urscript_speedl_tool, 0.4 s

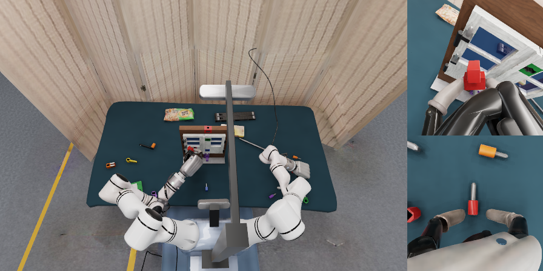R 530 1216 496, 1 97 22, 100 1 -10, 31, tips 14 94 121, 4 124 151, -8 78 94, -25 82 77, -43 76 77. L -55 1015 510, 3 58 81, 87 -41 27, 25, tips 19 95 117, 44 117 141, 34 75 79, 51 74 70, 61 80 51. Camera 1255, 0 86 51, 100 0 0

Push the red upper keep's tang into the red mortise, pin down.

speedl(in_tool([0.000, 0.000, 0.000, 0.00, 0.00, 0.00]), a=5) # right
rq_move(179) # right
set_thumb([0.000, 0.000, 0.000]) # right
set_index([0.000, 0.000, 0.000]) # right
set_middle([0.000, 0.000, 0.000]) # right
set_ring([0.000, 0.000, 0.000]) # right
set_little([0.000, 0.000, 0.000]) # right
speedl(in_tool([0.014, 0.086, -0.042, -0.11, 0.53, 0.45]), a=5) # left
rq_move(255) # left
set_thumb([0.000, 0.000, 0.000]) # left
set_index([0.000, 0.000, 0.000]) # left
set_middle([0.000, 0.000, 0.000]) # left
set_ring([0.000, 0.000, 0.000]) # left
set_little([0.000, 0.000, 0.000]) # left
